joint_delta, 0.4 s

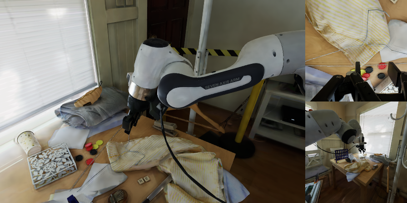R joints 8 61 46 -60 -47 121 19, 702 462 195, 23 15 -96, -54 84 0, 49. Camera 202 707 651, 70 -48 -52, -56 -83 2

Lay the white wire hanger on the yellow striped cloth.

R500501494498499493499499
